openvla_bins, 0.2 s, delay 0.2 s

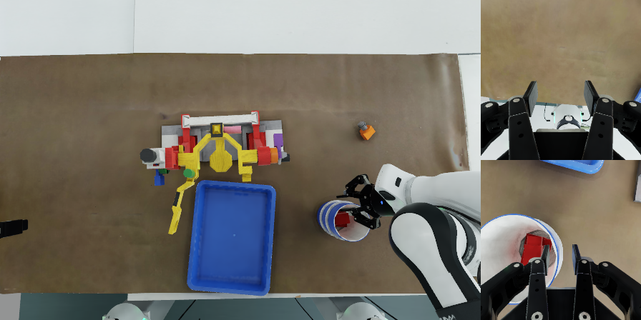R 286 119 720, -41 20 89, -20 -97 13, 33. L -480 139 539, 0 12 99, 100 -9 1, 58. Camera 858, 0 -12 -99

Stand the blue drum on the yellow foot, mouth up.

128 128 128 128 128 128 98 128 128 128 128 128 128 171
